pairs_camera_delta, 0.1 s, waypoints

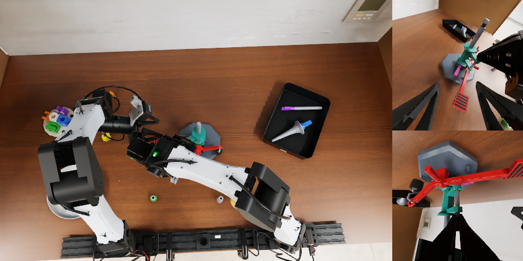R -31 30 818, 29 -33 90, -92 -37 16, 7. L -129 -6 840, 88 10 46, 24 74 -62, 63. Camera 903, 0 -37 -93

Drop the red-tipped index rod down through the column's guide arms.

R: position x=+0 y=+0 z=-1 rotation rx=+0.0 ry=+0.2 rz=+0.2 grip=+21 | L: position x=+0 y=+0 z=+0 rotation rx=-0.6 ry=-0.1 rz=-0.3 grip=+1
